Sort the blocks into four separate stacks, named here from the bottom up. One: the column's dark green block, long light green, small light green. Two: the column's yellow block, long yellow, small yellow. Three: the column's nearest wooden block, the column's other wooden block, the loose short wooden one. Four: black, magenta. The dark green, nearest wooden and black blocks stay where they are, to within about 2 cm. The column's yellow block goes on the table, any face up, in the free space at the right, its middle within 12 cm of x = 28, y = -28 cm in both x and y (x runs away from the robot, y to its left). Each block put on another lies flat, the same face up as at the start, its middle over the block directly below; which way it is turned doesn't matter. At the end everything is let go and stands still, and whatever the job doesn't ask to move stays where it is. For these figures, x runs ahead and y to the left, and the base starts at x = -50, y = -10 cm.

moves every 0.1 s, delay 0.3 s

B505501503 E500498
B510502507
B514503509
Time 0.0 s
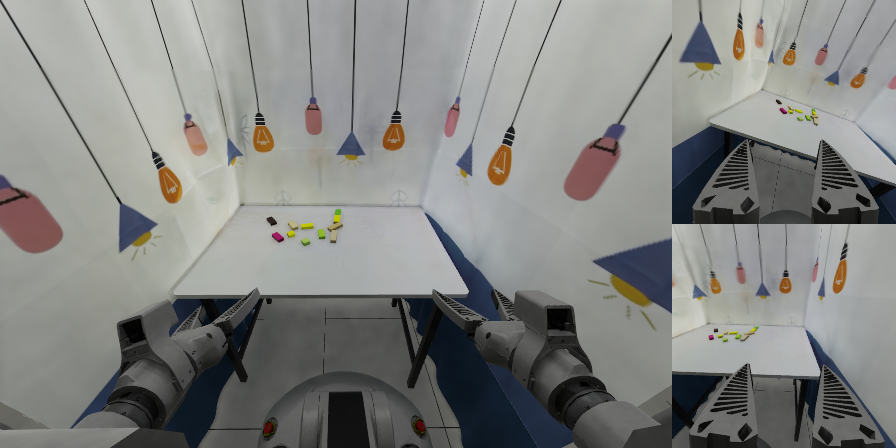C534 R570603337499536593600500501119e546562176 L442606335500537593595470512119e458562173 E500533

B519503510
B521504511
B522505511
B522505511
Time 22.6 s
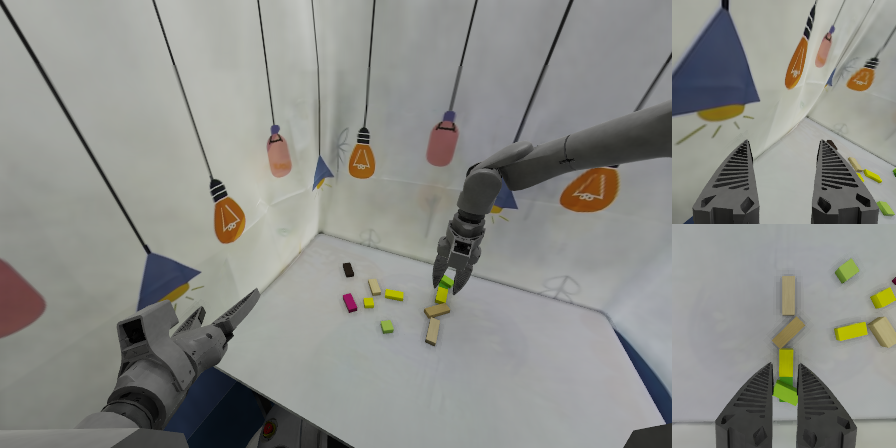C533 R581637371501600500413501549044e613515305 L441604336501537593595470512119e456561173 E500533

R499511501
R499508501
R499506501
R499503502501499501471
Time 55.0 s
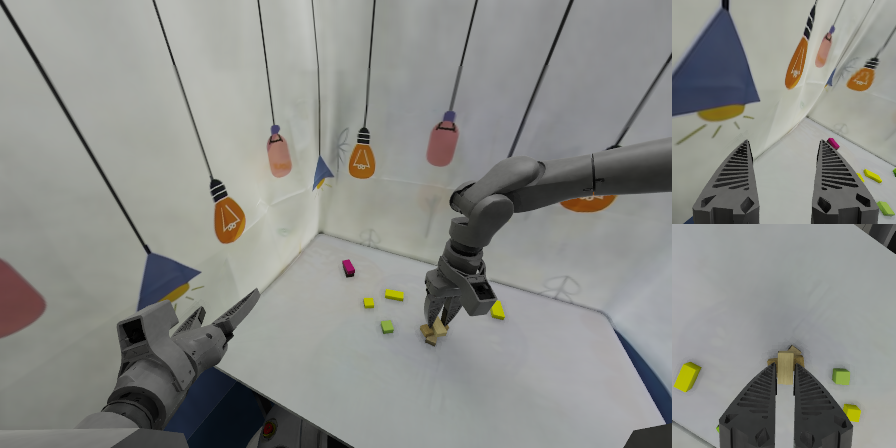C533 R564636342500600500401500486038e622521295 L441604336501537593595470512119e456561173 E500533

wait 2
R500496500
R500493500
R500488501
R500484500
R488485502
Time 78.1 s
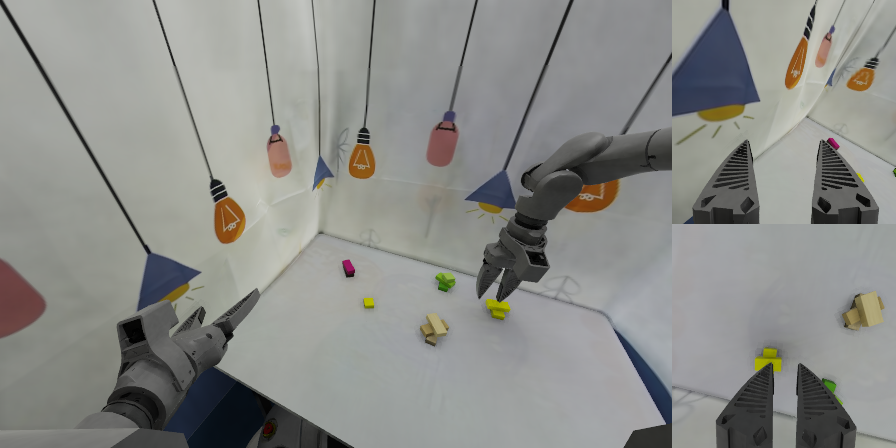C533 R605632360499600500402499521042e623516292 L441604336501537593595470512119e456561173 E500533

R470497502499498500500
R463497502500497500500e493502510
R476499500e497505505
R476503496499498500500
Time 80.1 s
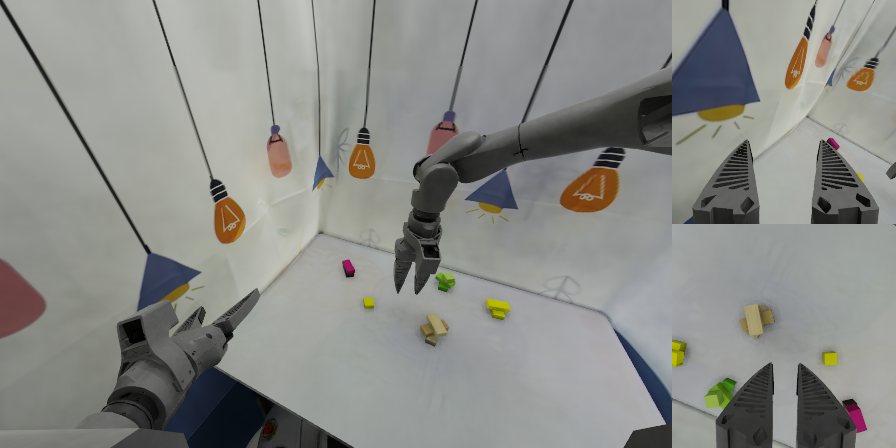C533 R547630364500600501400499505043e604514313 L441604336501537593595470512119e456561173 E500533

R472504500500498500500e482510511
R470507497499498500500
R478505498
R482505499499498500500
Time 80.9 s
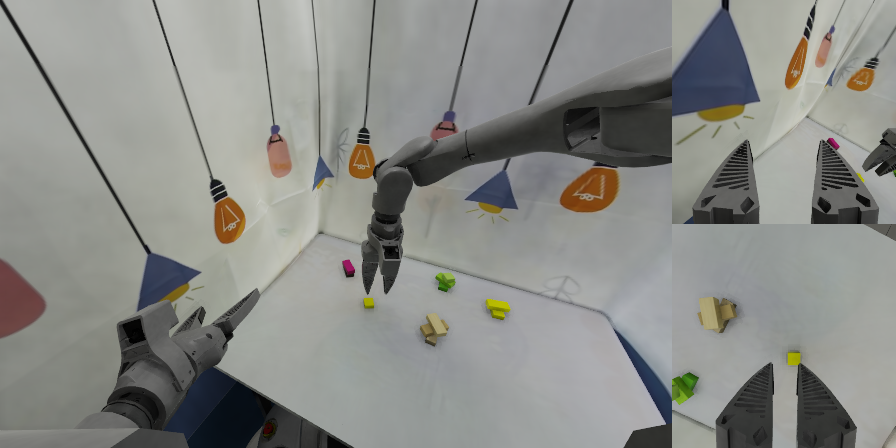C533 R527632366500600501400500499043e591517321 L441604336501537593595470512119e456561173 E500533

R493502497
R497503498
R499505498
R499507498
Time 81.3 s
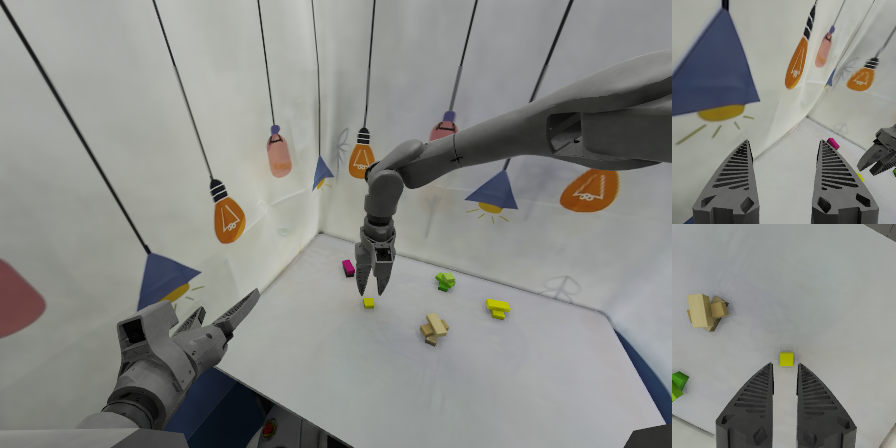C533 R524633366500600501400500497043e588519322 L441604336501537593595470512119e456561173 E500533

R499507499
R500507500
R501505500
R501503499
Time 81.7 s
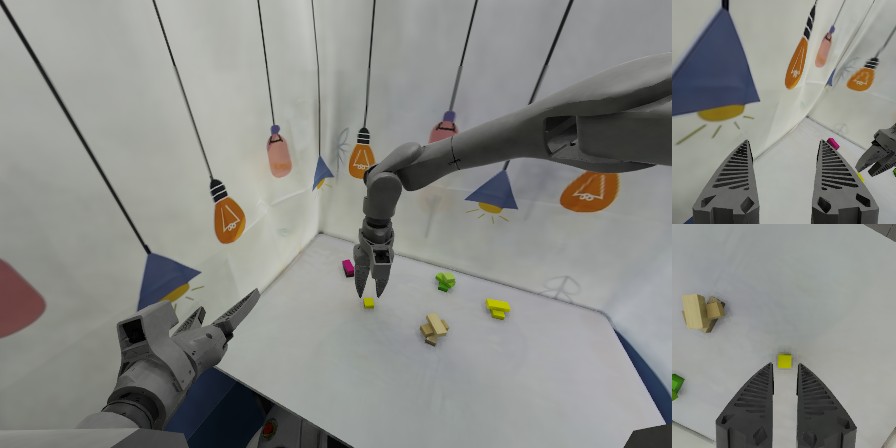C533 R523635365499600500400499498043e587520322 L441604336501537593595470512119e456561173 E500533

R501502499
R501502499
R501502499
R501502499
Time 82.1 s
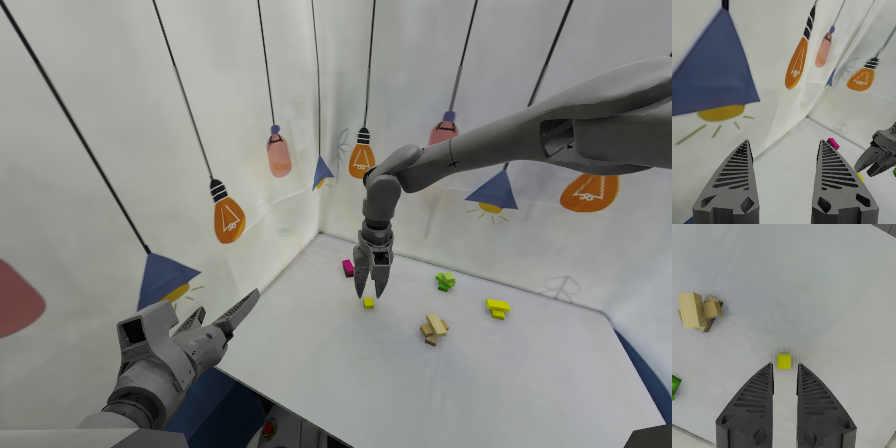C533 R523636365499600500400499498043e587521322 L441604336501537593595470512119e456561173 E500533

R501501499
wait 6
R501508500
R501517500
R501517499
R500513499
R500509500
R500507500
R500504500500499500471
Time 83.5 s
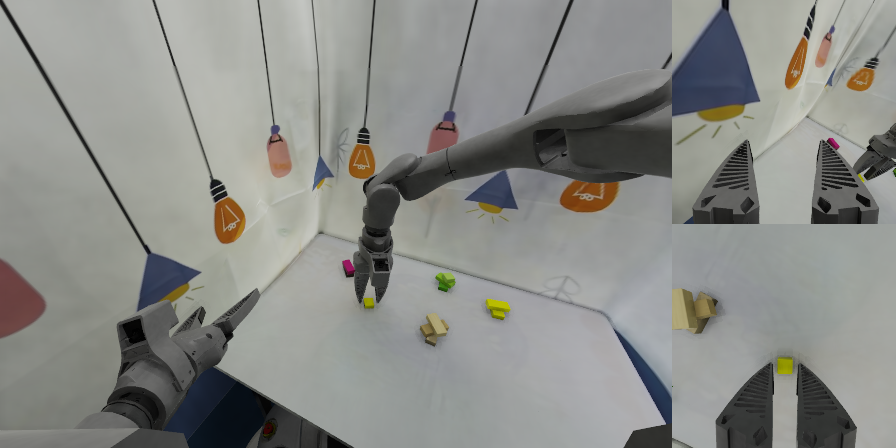C533 R523641365499600500400499498043e586523323 L441604336501537593595470512119e456561173 E500533

R500502501500499500471
R501501500500500500488
R501500499500500500489
R500500499500500500489
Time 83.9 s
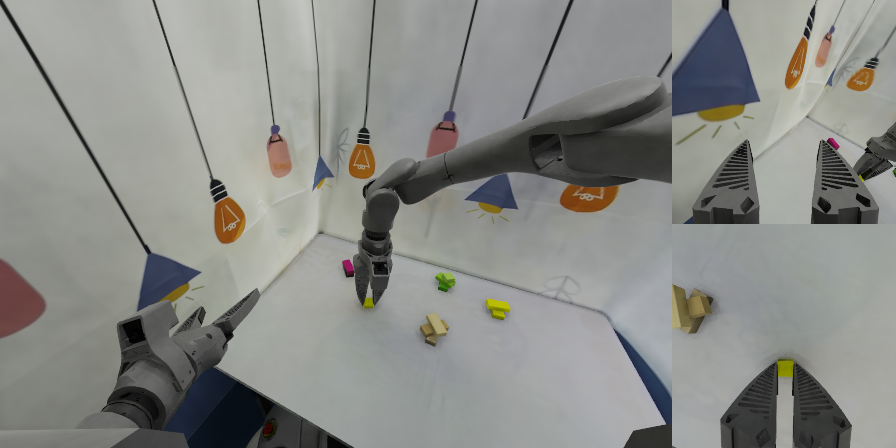C533 R523643365499600500400499497026e586524323 L441604336501537593595470512119e456561173 E500533

R500500499500499499489
R501497499
R501494499
R501489500
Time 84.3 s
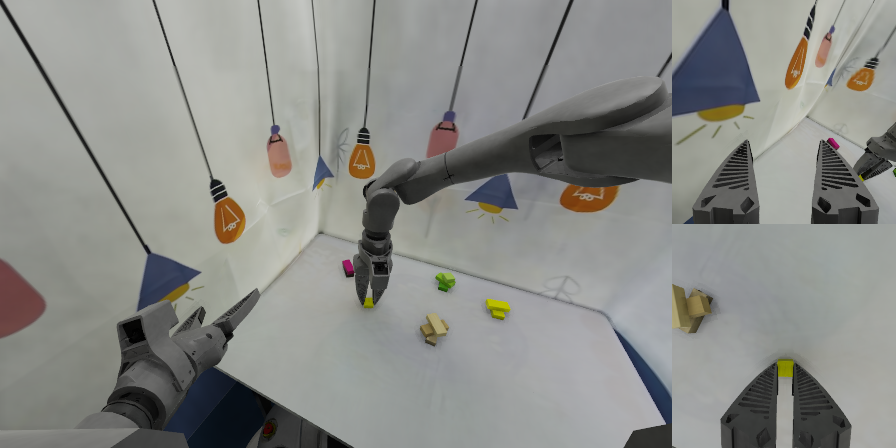C533 R523643366499600500400499498026e586524323 L441604336501537593595470512119e456561173 E500533

R500485500
R511479499
R521474499
R530477499
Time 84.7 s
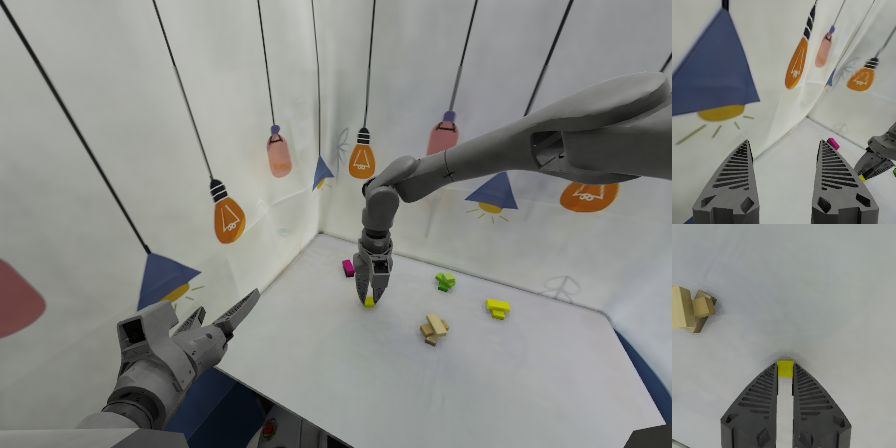C533 R523641365500600500400500497026e587523322 L441604336501537593595470512119e456561173 E500533

R534482498e528493486
R536485499e528496485
R522488500
R523490501
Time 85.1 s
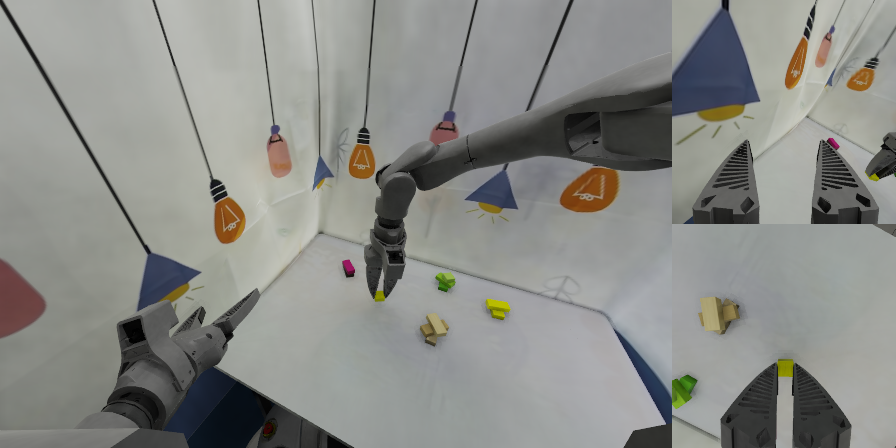C533 R532634364500600500400500497026e593518320 L441604336501537593595470512119e456561173 E500533

R532491499
R537491499
R523493500
R524494499
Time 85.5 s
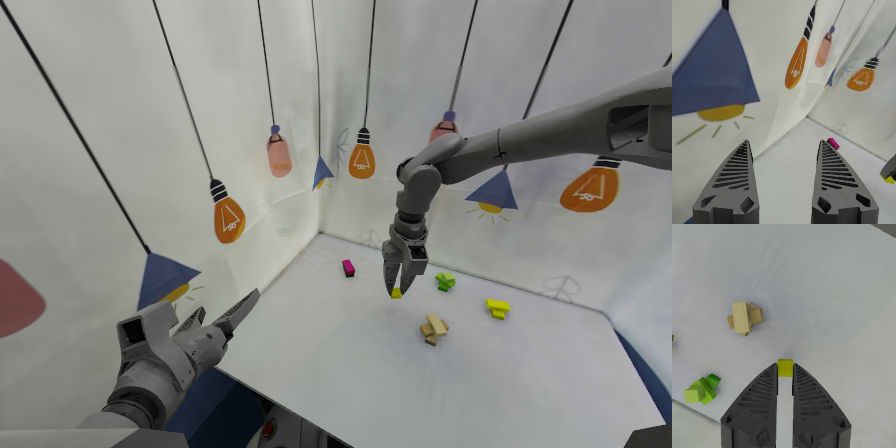C533 R543630364500600500400500497026e601517315 L441604336501537593595470512119e456561173 E500533

R531494498
R537493498
R524494499e514505488
R524495499e513507488
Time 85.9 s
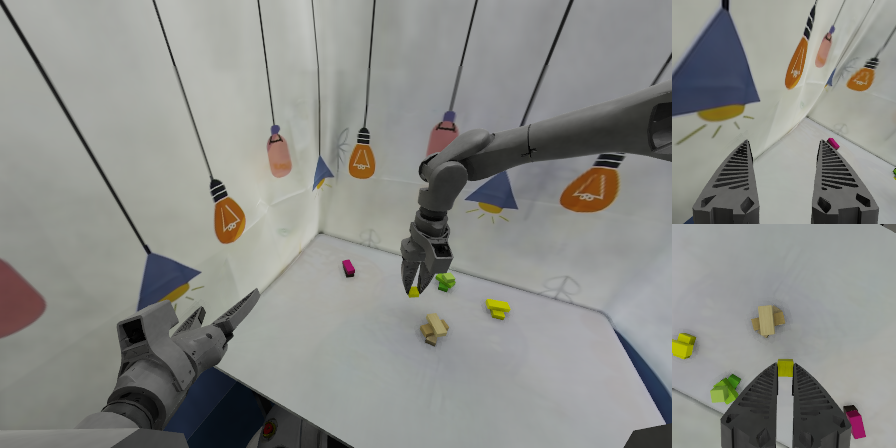C533 R555629363500600500400500497026e608516310 L441604336501537593595470512119e456561173 E500533

R531497498
R537498498
R523497500
R524496500
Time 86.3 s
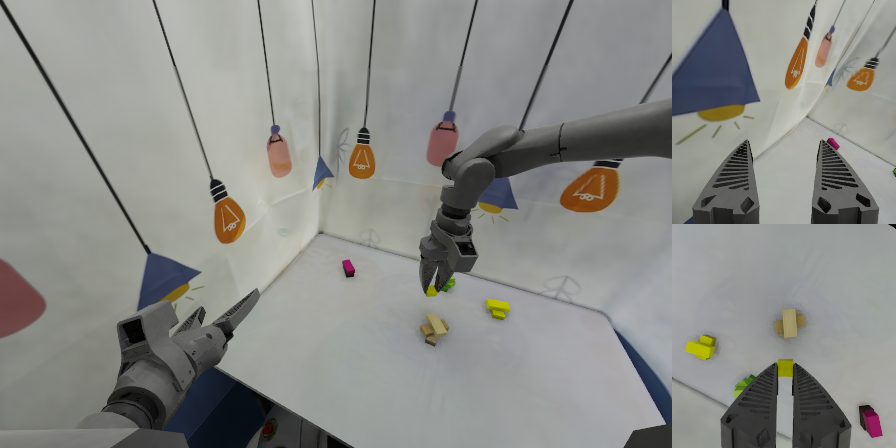C533 R567627362500600500400500497026e614518304 L441604336501537593595470512119e456561173 E500533

R532497499
R538497498
R524497499
R524497500
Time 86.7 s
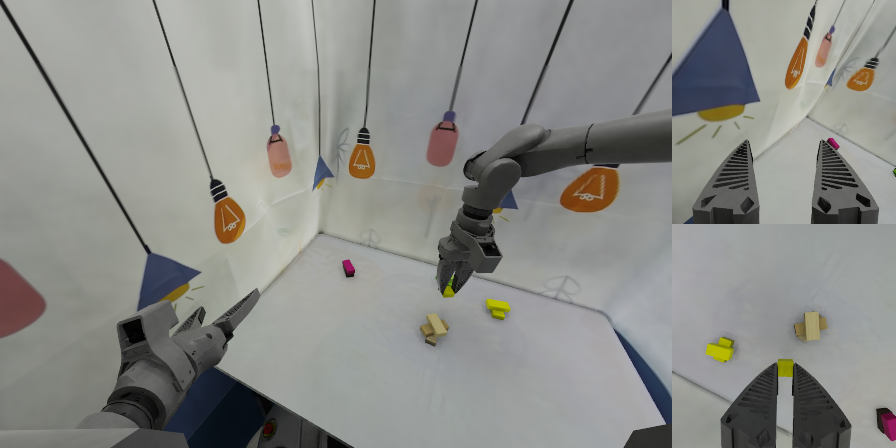C533 R578627361500600500400500497026e618519300 L441604336501537593595470512119e456561173 E500533

R531497500
R536497500
R523498499
R523501498
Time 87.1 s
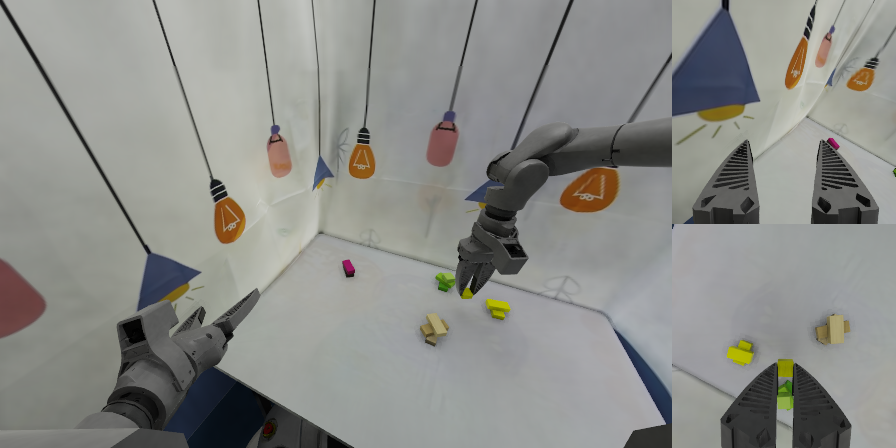C533 R591627360501600500400501497026e621521296 L441604336501537593595470512119e456561173 E500533

R528501498
R530502496
R522502497
R518503498
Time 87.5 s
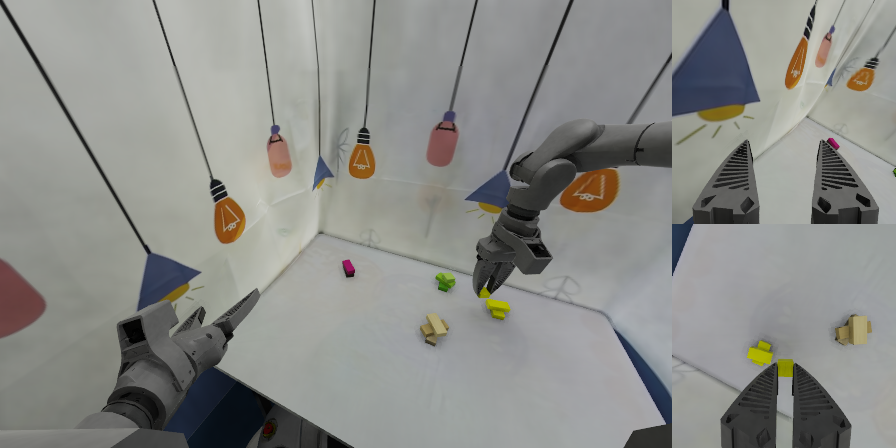C533 R602627361500600501400500497026e623522293 L441604336501537593595470512119e456561173 E500533

R515504498
R512504498
R510503498e500494500
R508501499e500491500
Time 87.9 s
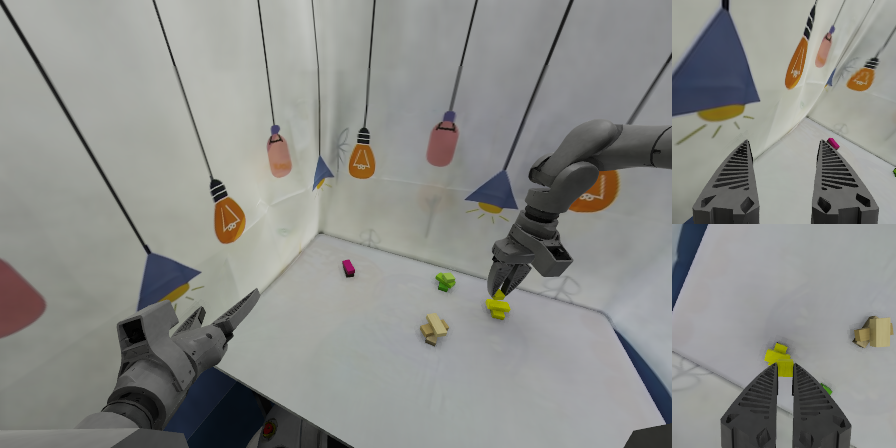C533 R611628360500600501400500497026e624524291 L441604336501537593595470512119e456561173 E500533

R505495507
R502498506
R502502502
R501504501
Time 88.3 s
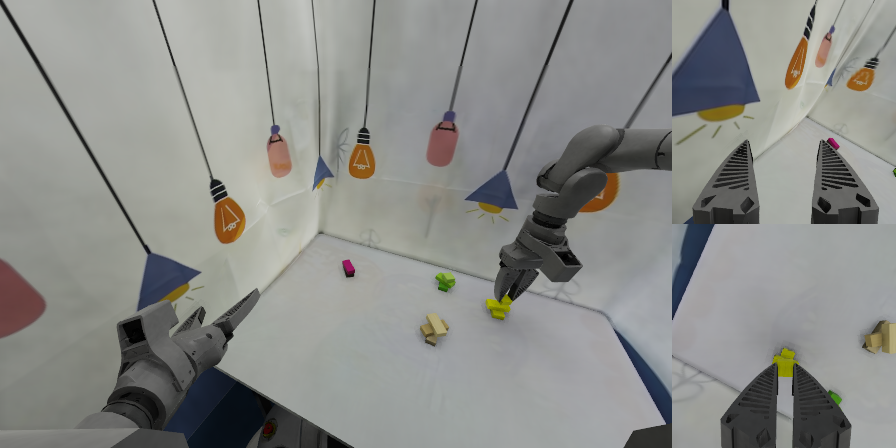C533 R615631358500600499400500497026e624523291 L441604336501537593595470512119e456561173 E500533

R501506500e499493502
R501506500e498491503
R499496509
R499496506
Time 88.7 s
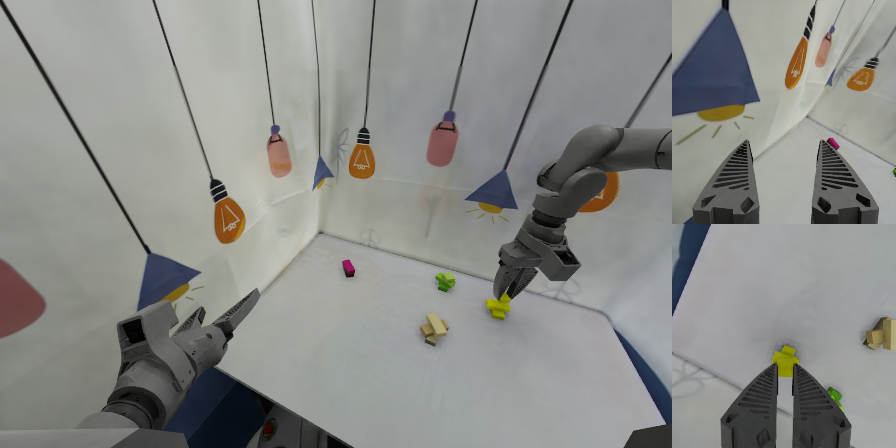C533 R616632358500600499400500497026e624523291 L441604336501537593595470512119e456561173 E500533

R501498502
R500498502
R501498502
R501498502
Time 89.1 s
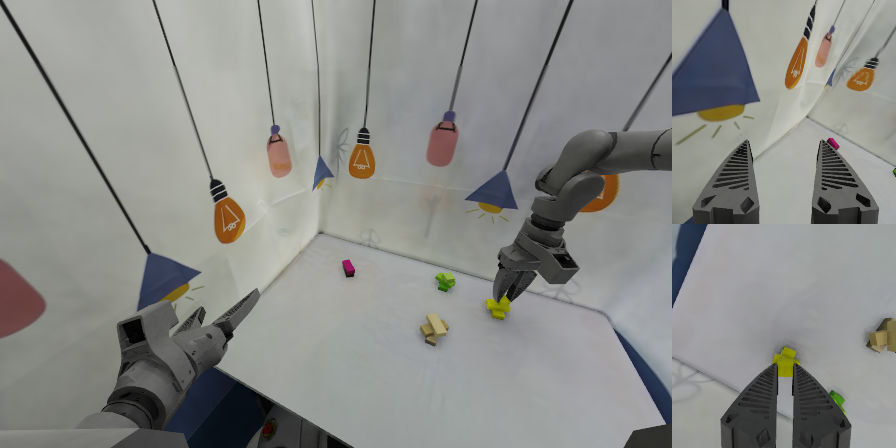C533 R615633359500600500400500497026e624521291 L441604336501537593595470512119e456561173 E500533

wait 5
R499503502
R499506504
R499508502
R499509501
R499507500
R499505500e498493503
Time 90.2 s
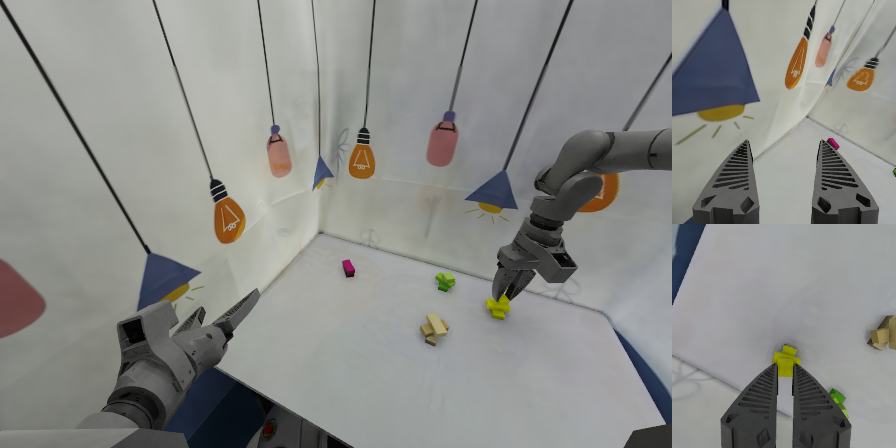C533 R616633360500600500400500497026e624521292 L441604336501537593595470512119e456561173 E500533

R498503500500500501524e498492503
R500500500500500500524
R500500500500500500516
R497499502
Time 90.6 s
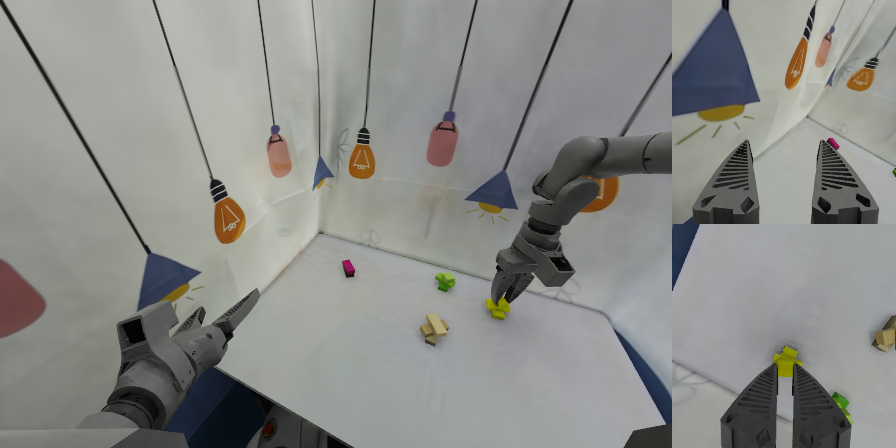C533 R616636360500600500400500497029e623521292 L441604336501537593595470512119e456561173 E500533

R498500500
R498500500
R498496500
R498492500
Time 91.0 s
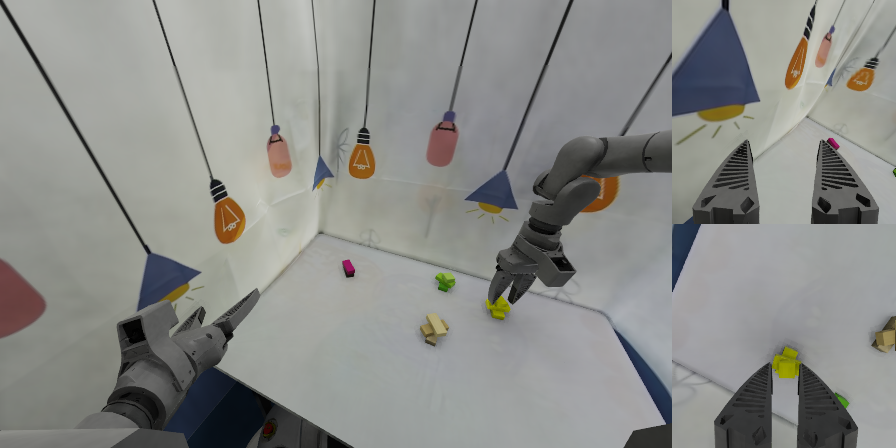C533 R616636359500600500400500497047e623519293 L441604336501537593595470512119e456561173 E500533

R500484499
R500478498
R500481498
R500486498e500485498
R501493498e500487499
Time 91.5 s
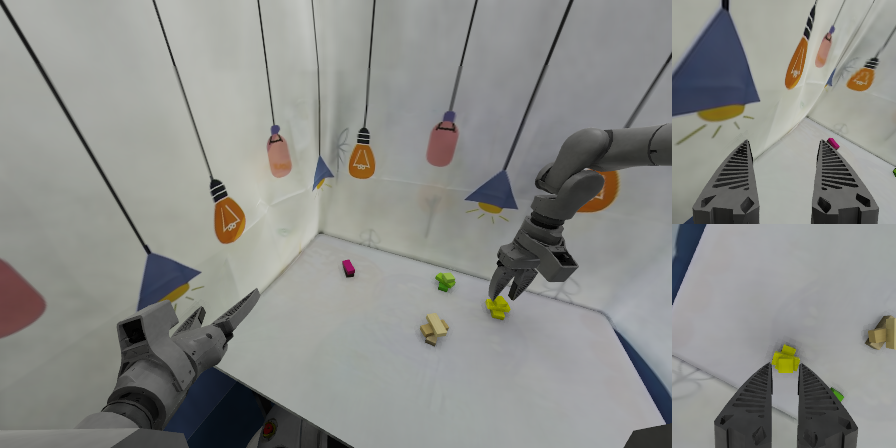C533 R615631360499600500400499497047e623518292 L441604336501537593595470512119e456561173 E500533

R497493506
R498498503
hold
hold
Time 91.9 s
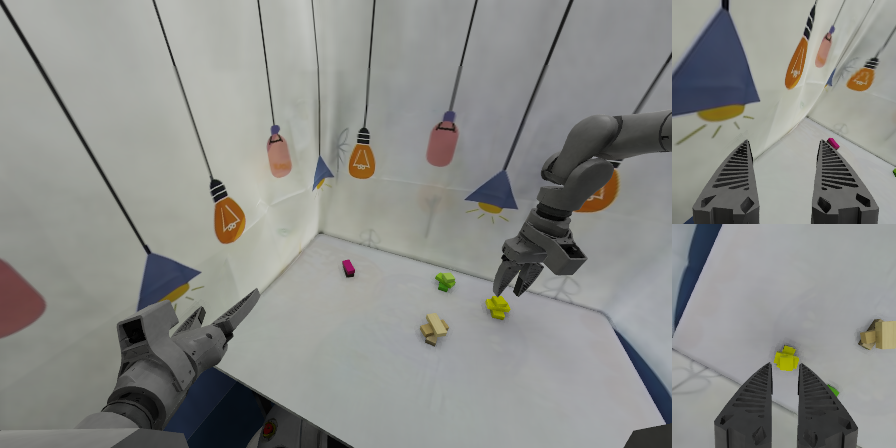C533 R616627359500600499400500497047e623514292 L441604336501537593595470512119e456561173 E500533

hold
hold
hold
hold
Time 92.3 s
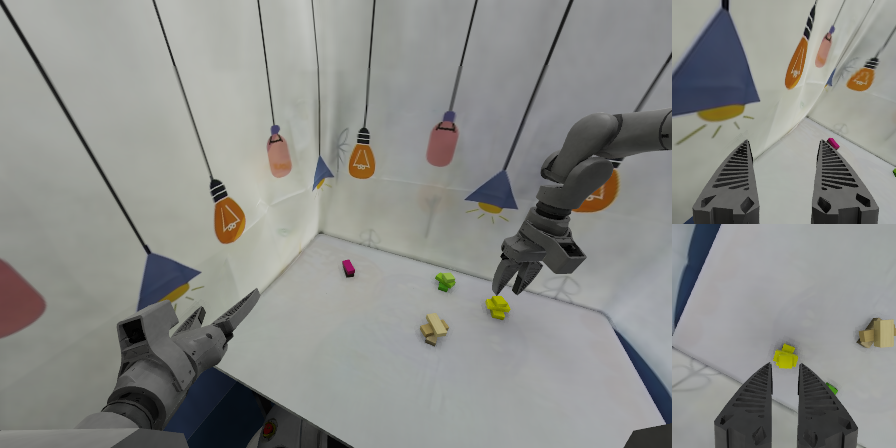C533 R615626360499600500400499497047e623513292 L441604336501537593595470512119e456561173 E500533

hold
hold
hold
hold
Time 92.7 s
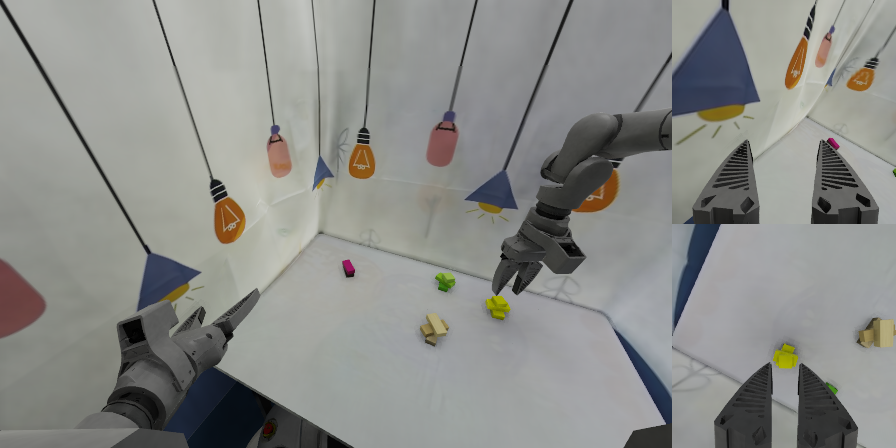C533 R615626360499600500400499497047e623513292 L441604336501537593595470512119e456561173 E500533

hold
hold
hold
hold
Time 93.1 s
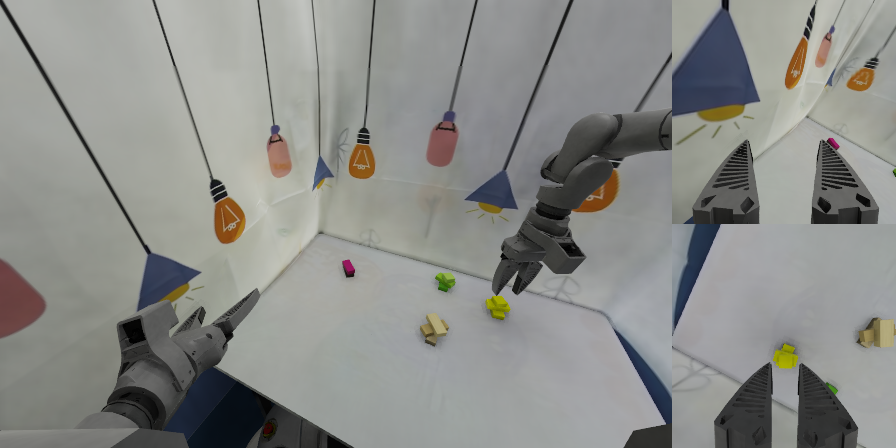C533 R615626360499600500400499497047e623513292 L441604336501537593595470512119e456561173 E500533

done
